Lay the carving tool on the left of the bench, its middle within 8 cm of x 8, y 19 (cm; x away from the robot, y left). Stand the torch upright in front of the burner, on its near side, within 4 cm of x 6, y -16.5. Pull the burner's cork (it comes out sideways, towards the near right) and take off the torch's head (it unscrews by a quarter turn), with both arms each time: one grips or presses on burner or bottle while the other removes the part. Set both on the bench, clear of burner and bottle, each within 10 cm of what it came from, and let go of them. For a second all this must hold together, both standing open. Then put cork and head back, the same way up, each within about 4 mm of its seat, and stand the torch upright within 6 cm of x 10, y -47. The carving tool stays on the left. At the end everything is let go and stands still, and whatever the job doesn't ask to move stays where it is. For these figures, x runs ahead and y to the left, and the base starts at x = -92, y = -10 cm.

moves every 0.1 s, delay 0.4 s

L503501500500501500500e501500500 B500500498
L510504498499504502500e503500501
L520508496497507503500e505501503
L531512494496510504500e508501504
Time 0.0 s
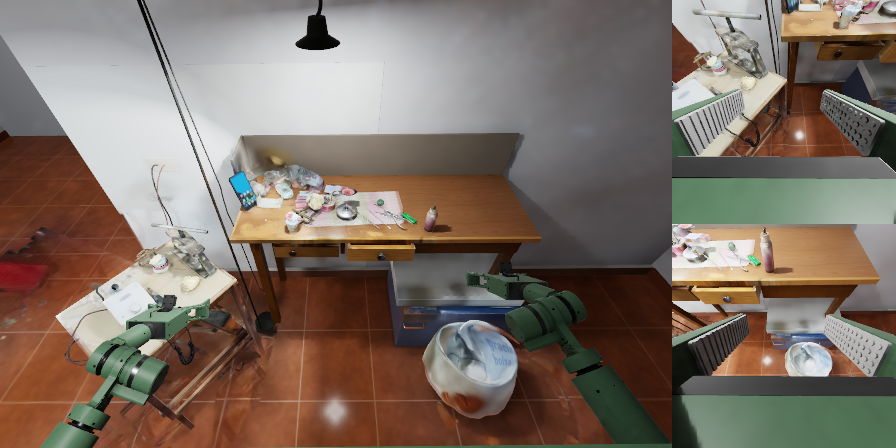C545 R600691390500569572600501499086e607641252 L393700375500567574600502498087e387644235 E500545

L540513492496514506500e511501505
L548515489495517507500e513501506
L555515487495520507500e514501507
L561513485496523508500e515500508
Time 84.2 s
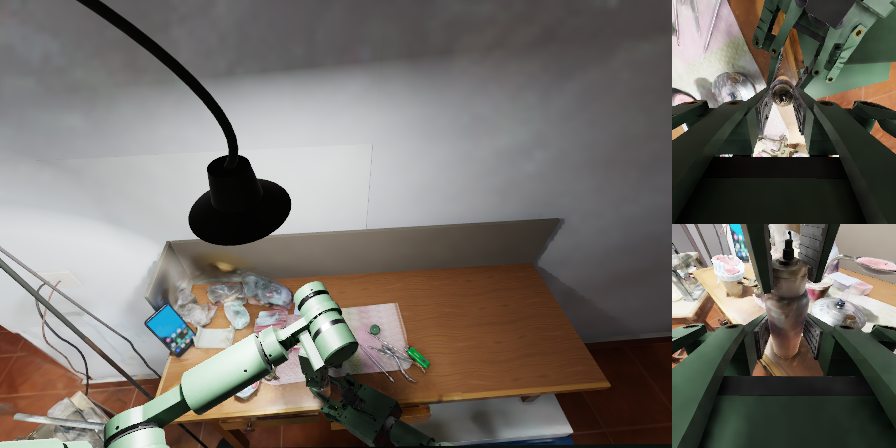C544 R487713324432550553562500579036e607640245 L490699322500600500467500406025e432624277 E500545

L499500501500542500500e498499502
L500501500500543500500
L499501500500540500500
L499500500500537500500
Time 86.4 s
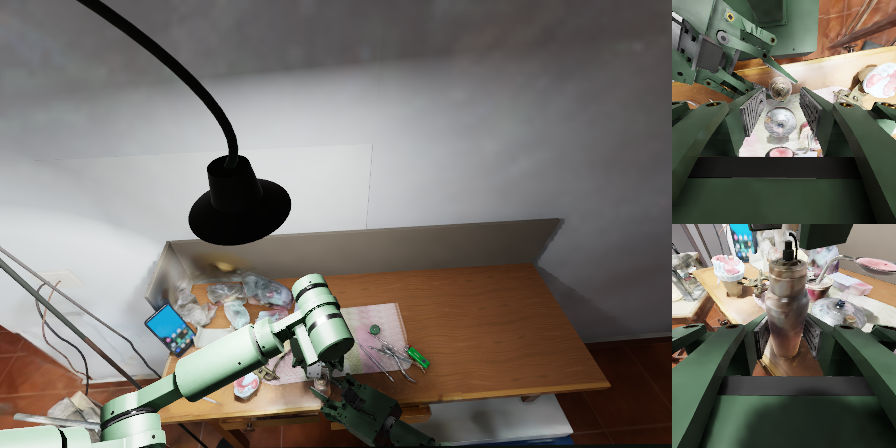C544 R487713324432550553562500579036e607640245 L490693322500600500400500508043e430623280 E500545

L500486500
L501490500e506499497
L501489500e507499497
L501487499
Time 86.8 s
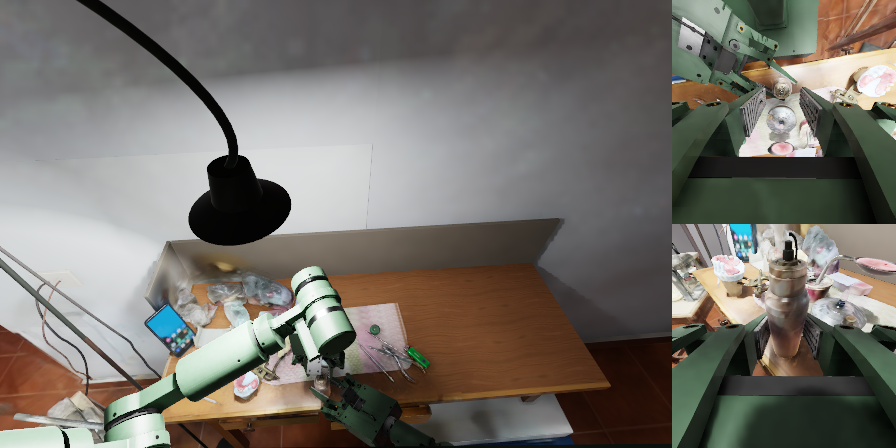C544 R487713324432550553562500579036e607640245 L490688322500600500400500508043e432622280 E500545

L501486501
L500489501
L500489500
L500487500
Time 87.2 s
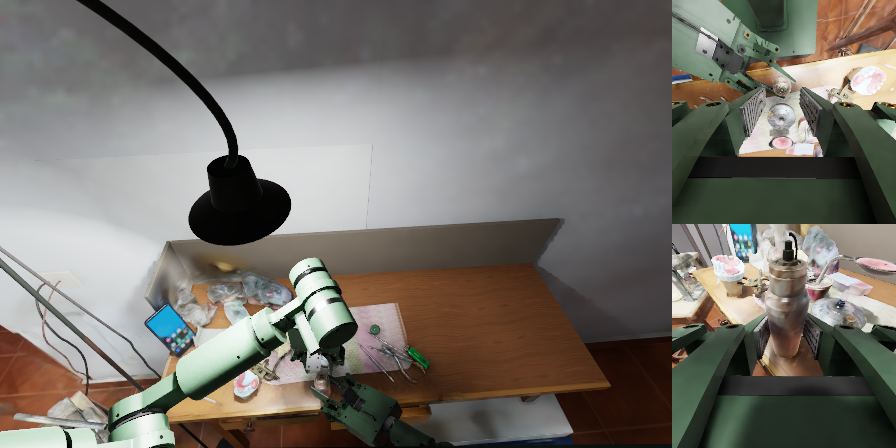C544 R487713324432550553562500579036e607640245 L490682322500600500400500508043e434621280 E500545

L501486500
L501492500
hold
hold
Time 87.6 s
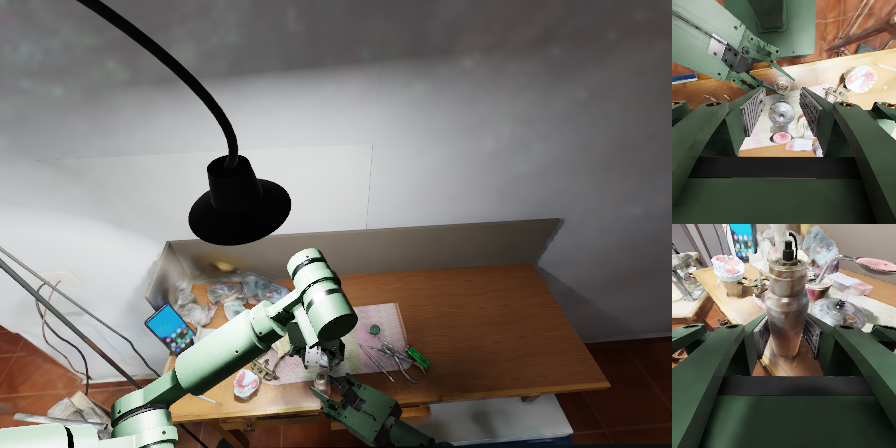C544 R487713324432550553562500579036e607640245 L490677322500600500400500508043e435620280 E500545

hold
R500494500
R500488500
R499486499
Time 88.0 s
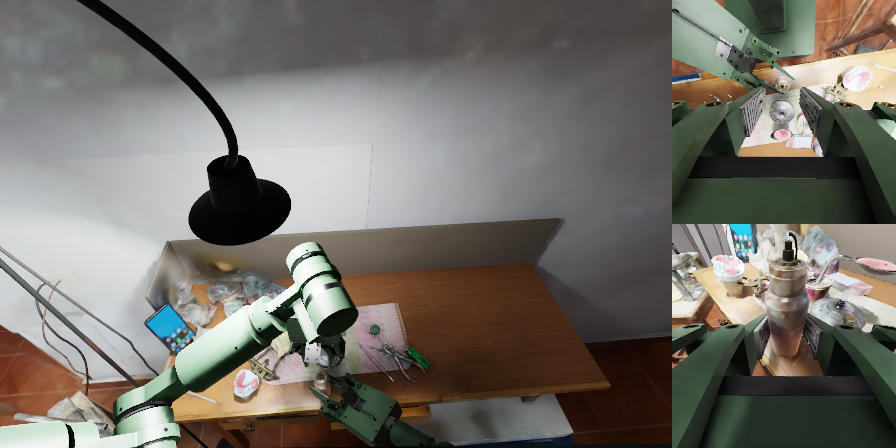C544 R487713324432550553562500579036e608640244 L490675322500600500400500508043e436619281 E500545

R499486499
R500486500
R500486500
R500490500
R500490500
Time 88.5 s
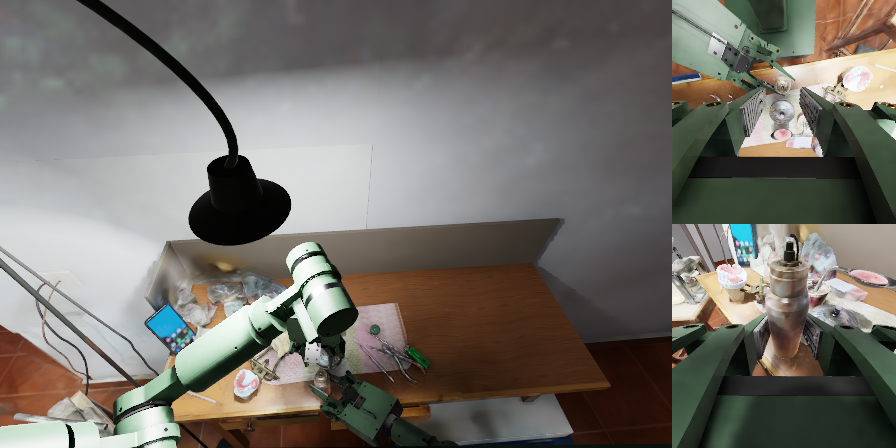C544 R487708324432550553562500579036e610640245 L490675322500600500400500508043e436619281 E500545

R500487500
R500486500
R500493500
hold
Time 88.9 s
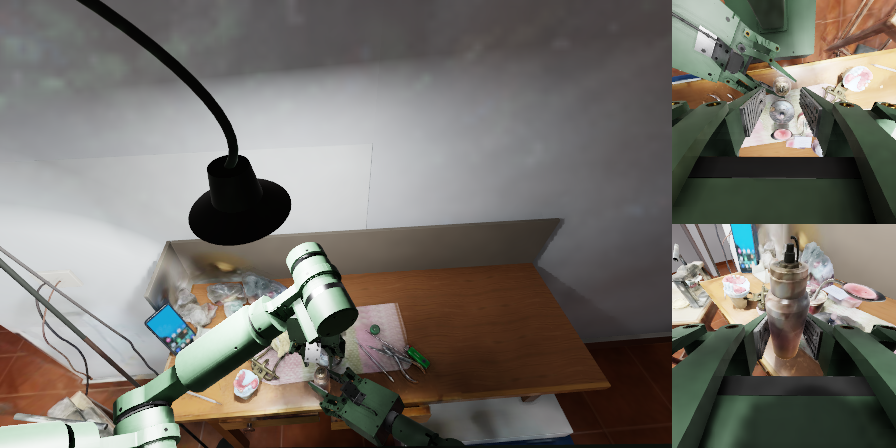C544 R487703324432550553562500579036e613639248 L490675322500600500400500508043e436619281 E500545

hold
hold
hold
R504500501e502500497
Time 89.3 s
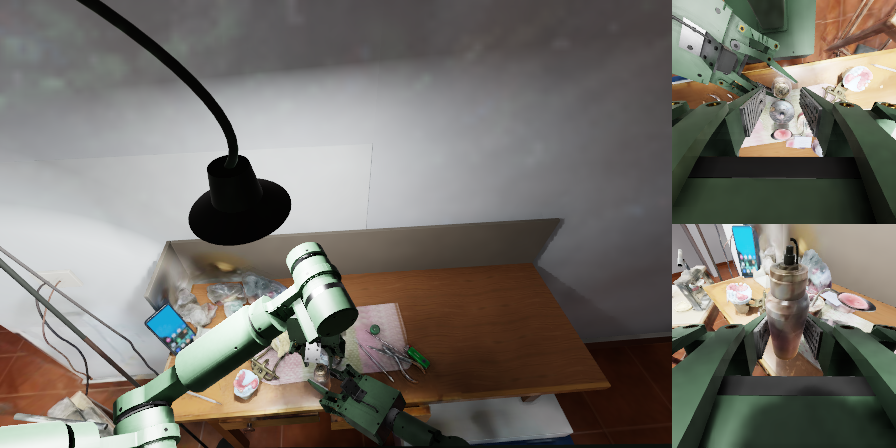C544 R487700324432550553562500579036e615638250 L490675322500600500400500508043e436619281 E500545

R516502506498503501500e507500490
R533505512497506502500e514500482
R550507516497507502500e521498474
R566508520496509502500e525496467
R579507521497511502500e528493463
R589505519499511501500e529490462
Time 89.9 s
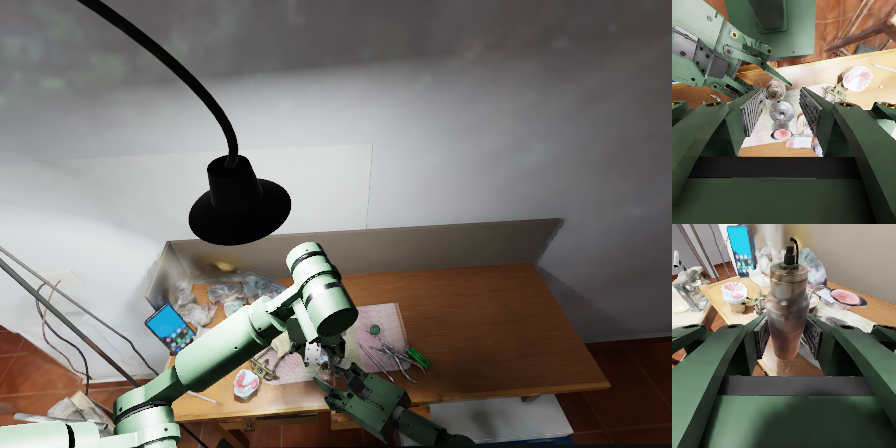C544 R494700327433550555565503576036e619638245 L490675322500600500400500508043e436619281 E500545

R596503517500510499500e529487462
R596499513501510498500e527484464
R589495509503509497500e524483468
R577494506503506496500e519484473
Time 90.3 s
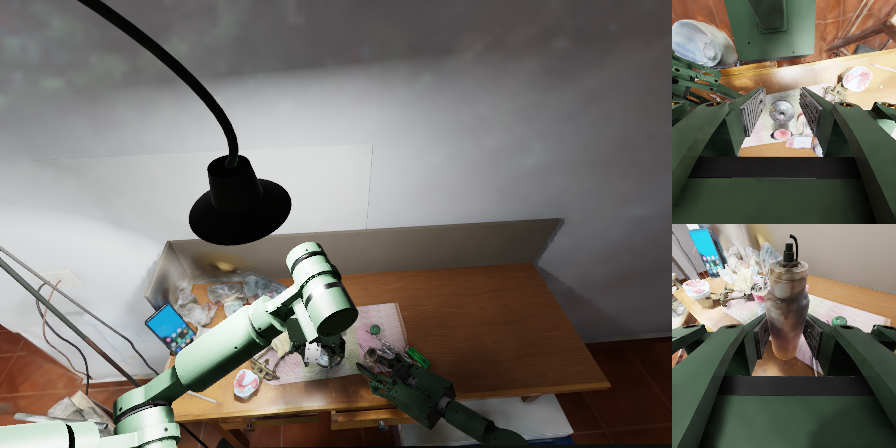C544 R526703336440550562575507566036e629635231 L490675322500600500400500508043e436619281 E500545

R559494503502504497500e516487482
R535494502502503498500e508492488
R513498500e503497495
hold
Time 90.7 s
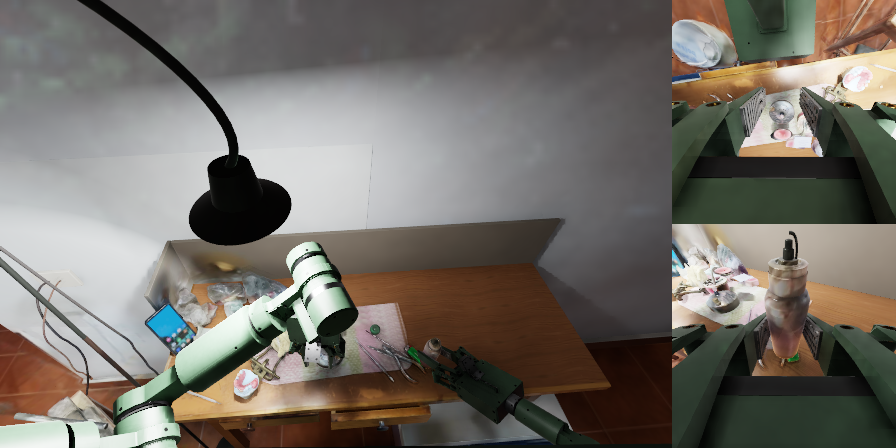C544 R564701342451550571583502556036e639630218 L490675322500600500400500508043e436619281 E500545

hold
hold
hold
R501511501e494504502
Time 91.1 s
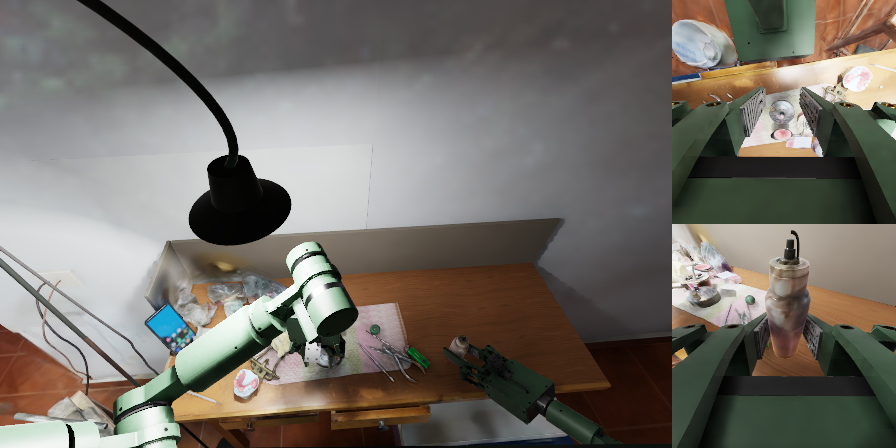C544 R573700342453550573584500554036e642627214 L490675322500600500400500508043e436619281 E500545

R501531501e477513502
R499534500e473514502
R498516500e486507501
R499503500
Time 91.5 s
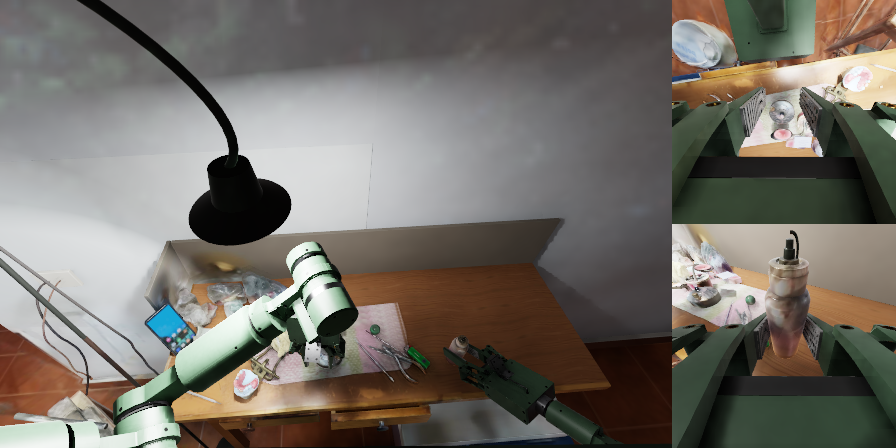C544 R573702342453550573584499554036e640628214 L490675322500600500400500508043e436619281 E500545

hold
hold
hold
R500503500
